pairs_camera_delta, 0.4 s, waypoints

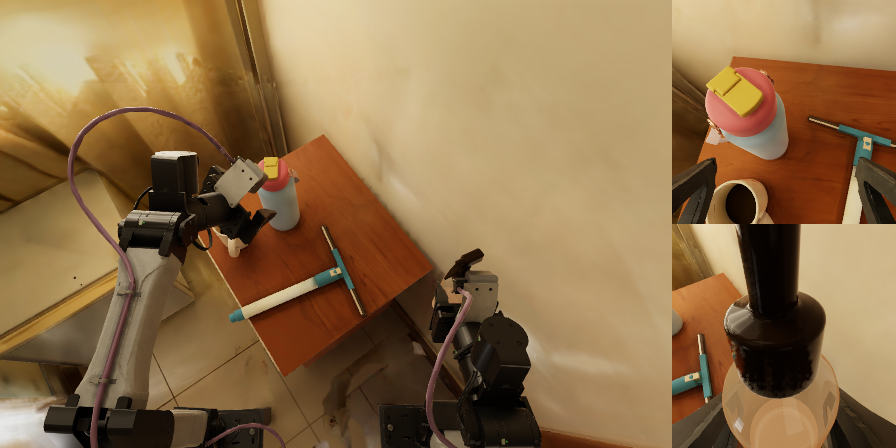R 205 114 671, -1 -60 80, 100 1 2, 48. L -155 -47 730, 49 -22 84, 69 68 -22, 87. Camera 927, 2 -39 -92

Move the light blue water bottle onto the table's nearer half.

R: position x=+0 y=-1 z=+0 rotation rx=-0.2 ry=-0.3 rz=-0.5 grip=-43 | L: position x=-15 y=-39 z=-16 rotation rx=-1.8 ry=-1.6 rz=-9.0 grip=+3
